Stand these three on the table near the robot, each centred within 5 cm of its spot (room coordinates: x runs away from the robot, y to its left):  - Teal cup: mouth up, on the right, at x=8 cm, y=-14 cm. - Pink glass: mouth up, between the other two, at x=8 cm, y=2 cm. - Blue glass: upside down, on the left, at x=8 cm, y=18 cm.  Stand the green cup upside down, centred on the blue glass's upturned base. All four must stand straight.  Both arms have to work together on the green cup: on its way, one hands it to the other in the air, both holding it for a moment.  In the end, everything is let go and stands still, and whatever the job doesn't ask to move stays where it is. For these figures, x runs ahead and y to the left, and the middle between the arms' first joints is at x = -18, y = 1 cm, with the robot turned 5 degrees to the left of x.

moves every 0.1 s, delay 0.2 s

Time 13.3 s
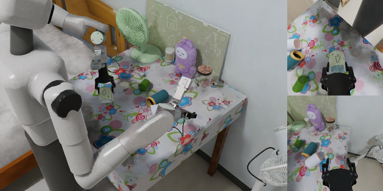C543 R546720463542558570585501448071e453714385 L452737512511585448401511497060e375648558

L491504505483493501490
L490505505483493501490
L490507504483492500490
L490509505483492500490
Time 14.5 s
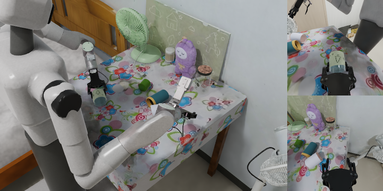C543 R546720463542558570585501448071e453714385 L443746515527545415404501470060e366666557

L499502500500500501509e503497501
Le504497501
L501499501
L502498501
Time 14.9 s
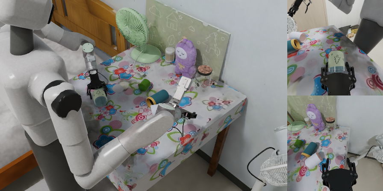C543 R546720463542558570585501448071e453714385 L443747514527545415405500470069e367667557

L502499501
L501498502506500501500
L500498503513500503500
L501494502516500504500
L501494501517500505500
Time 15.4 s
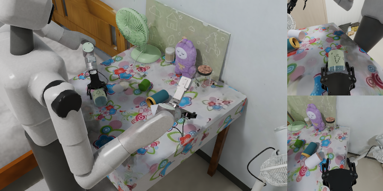C543 R546720463542558570585501448071e453714385 L442748515525552418405500470069e366664557

L502494500517500504500
L502495500518501504500
L501496499518501505500
L502495497517501505500
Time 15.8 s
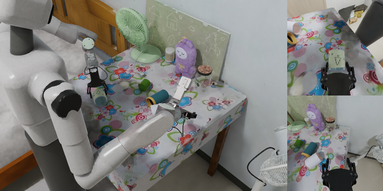C543 R546720463542558570585501448071e453714385 L442748516521570432405500469069e364656558

L502496496517501504500
L502496495518501504500e511492500
L501497494518501505500e516494499
L503496492517502505500
